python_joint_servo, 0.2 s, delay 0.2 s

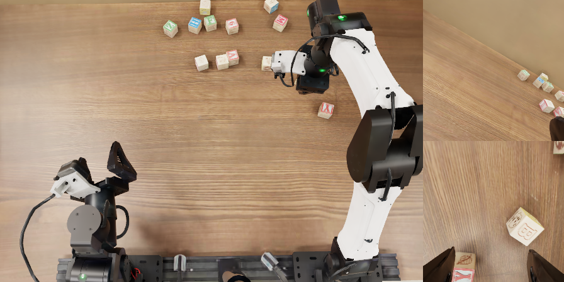R joints 6 124 107 -67 -2 -77, 440 -201 98, 9 5 -99, 99 -14 8, 52. L joints -2 2 2 -10 -10 -29, 238 273 169, 98 15 -15, 20 -87 45, 91. Camera 29 33 893, 31 0 -95, -2 -100 -1
right.servo_j([0.105, 2.168, 1.860, -1.170, -0.030, -1.336])
right.gripper.move(0.052)
left.servo_j([-0.032, 0.030, 0.033, -0.173, -0.182, -0.503])
left.gripper.move(0.091)

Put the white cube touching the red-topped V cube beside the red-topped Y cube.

right.servo_j([0.212, 2.260, 1.988, -1.132, -0.080, -1.338])
right.gripper.move(0.053)
